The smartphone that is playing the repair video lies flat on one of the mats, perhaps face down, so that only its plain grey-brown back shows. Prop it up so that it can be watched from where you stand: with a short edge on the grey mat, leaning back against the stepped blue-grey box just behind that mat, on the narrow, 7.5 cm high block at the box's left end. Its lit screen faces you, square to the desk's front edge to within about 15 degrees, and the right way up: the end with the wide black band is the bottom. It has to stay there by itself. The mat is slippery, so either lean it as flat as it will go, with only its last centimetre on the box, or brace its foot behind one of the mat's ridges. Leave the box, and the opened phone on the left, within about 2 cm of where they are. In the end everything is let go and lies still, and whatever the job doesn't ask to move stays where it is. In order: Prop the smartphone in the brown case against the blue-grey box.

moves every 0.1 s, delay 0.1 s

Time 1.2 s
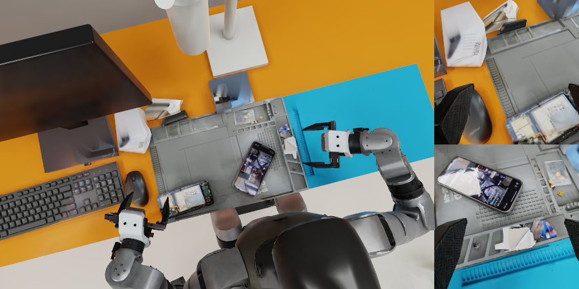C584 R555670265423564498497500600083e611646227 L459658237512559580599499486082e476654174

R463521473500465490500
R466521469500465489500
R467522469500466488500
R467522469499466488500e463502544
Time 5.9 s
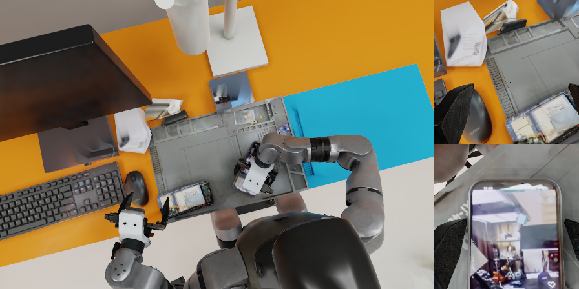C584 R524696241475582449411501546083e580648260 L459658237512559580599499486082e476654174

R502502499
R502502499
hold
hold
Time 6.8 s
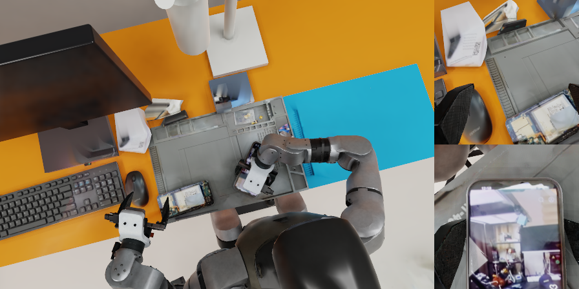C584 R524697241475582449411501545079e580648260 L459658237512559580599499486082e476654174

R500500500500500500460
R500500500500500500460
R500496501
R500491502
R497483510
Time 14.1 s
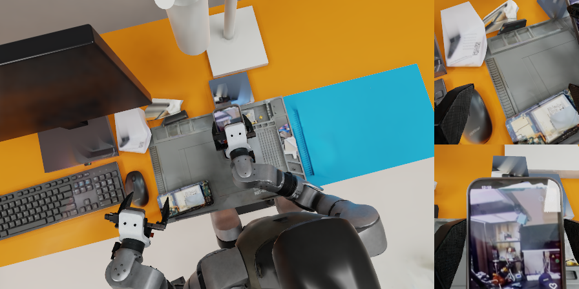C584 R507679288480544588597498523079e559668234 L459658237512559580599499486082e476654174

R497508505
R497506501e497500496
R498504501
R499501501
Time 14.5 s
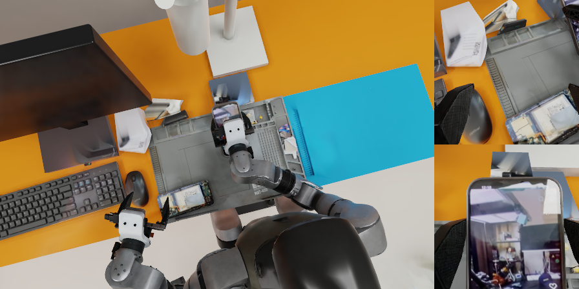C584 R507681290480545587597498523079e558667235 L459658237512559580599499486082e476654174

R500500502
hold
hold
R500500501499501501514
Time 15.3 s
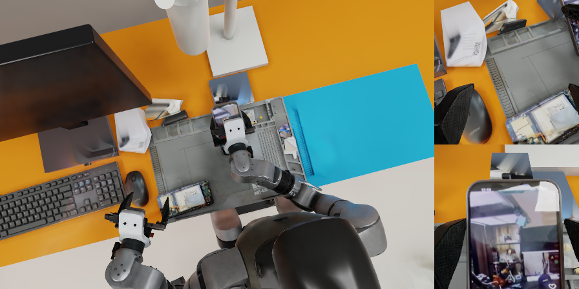C584 R507681291480545587597500523082e558668235 L459658237512559580599499486082e476654174

hold
R500499499
R500497499
R499493499
R499489499
R499492499e499499503 Le500500500
R499490499
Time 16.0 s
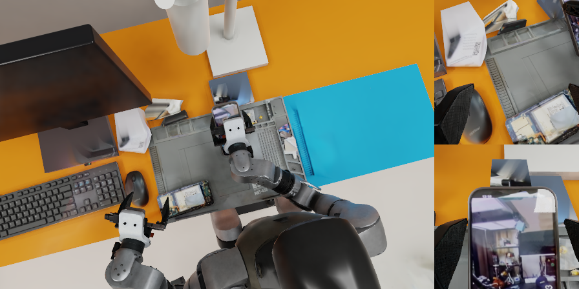C584 R507679291481544587597499522082e557667235 L459658237512559580599499486082e476654174

R499486500
R500489500e499497506 Le500500500
R499490500
R499489501
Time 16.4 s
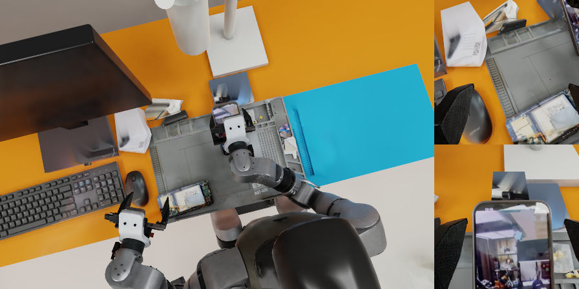C584 R506675291480544588597499522082e556666237 L459658237512559580599499486082e476654174

R499492501
R499496500
hold
hold
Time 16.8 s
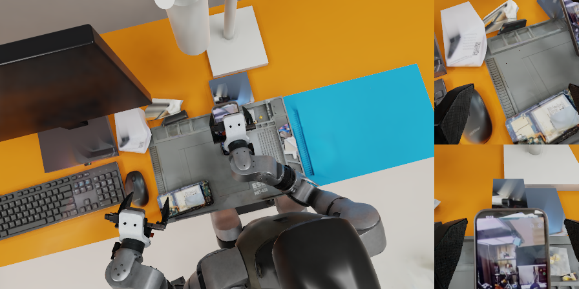C584 R506673292481544587597499522082e556666238 L459658237512559580599499486082e476654174

hold
hold
hold
hold
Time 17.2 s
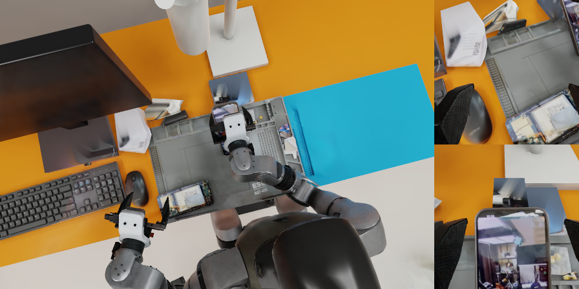C584 R506673291480545587597499523082e555666238 L459658237512559580599499486082e476654174

hold
hold
hold
hold
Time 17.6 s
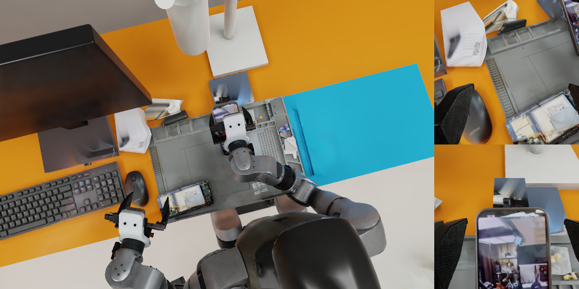C584 R506672291480545587597499523082e555666238 L459658237512559580599499486082e476654174

hold
hold
hold
hold
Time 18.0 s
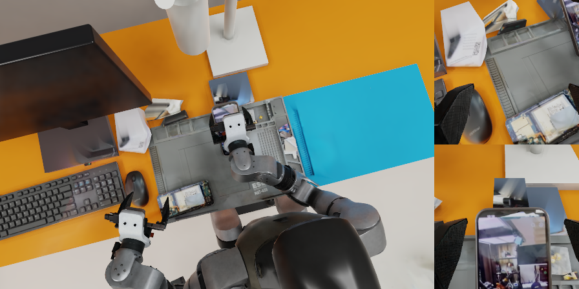C584 R506672291480545587597499523082e555666238 L459658237512559580599499486082e476654174

done
